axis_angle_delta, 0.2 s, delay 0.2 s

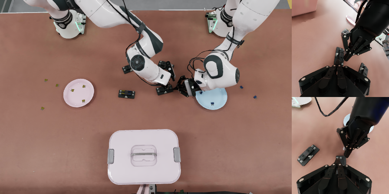R 426 130 51, -12 45 -88, 96 27 0, 3. L 452 170 46, -12 -72 -68, -83 -31 46, 0. Camera 869 28 1034, -35 -3 -94, -1 100 -2

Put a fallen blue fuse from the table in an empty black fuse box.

right position: 0.1 0.0 0.2; rotation: -0.99 0.09 -0.14 0.1; gripper: 0.0
left position: 0.2 -0.7 -0.7; rotation: -0.20 -0.90 -0.39 8.9; gripper: 0.0
